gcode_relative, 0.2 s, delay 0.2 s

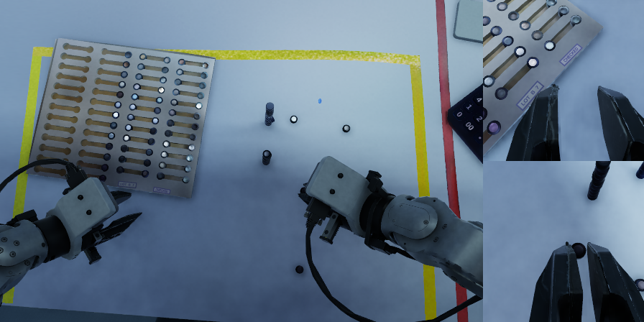R 237 -70 51, 30 64 -71, 90 -44 -2, 9. L 212 168 39, 40 -60 -69, -82 -57 2, 24. Camera 155 -1 689, 19 3 -98, 3 -100 -3

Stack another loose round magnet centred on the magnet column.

T1 G91 G1 X4.3 Y2.9 Z1.6 A-0.3 B-0.2 C0.3 S0.0
T2 G91 G1 X-4.4 Y10.7 Z-1.6 A0.0 B-0.4 C0.7 S25.2
